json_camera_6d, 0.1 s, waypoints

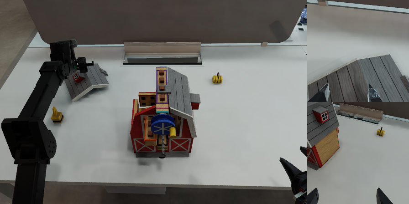R 323 126 515, -41 -44 80, 90 -36 26, 60. L -323 -152 934, -8 -23 97, 99 -12 6, 42. Camera 701, -3 -64 -77
{"right": {"position": [0.323, 0.126, 0.515], "rotation": [-0.170, -0.823, -0.542, 0.896, -0.358, 0.262], "gripper": 0.060}, "left": {"position": [-0.323, -0.152, 0.934], "rotation": [-0.100, -0.965, -0.242, 0.991, -0.117, 0.058], "gripper": 0.042}}

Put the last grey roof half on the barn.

{"right": {"position": [0.323, 0.126, 0.515], "rotation": [-0.166, -0.825, -0.540, 0.897, -0.354, 0.266], "gripper": 0.060}, "left": {"position": [-0.323, -0.152, 0.934], "rotation": [-0.098, -0.967, -0.235, 0.992, -0.115, 0.059], "gripper": 0.044}}
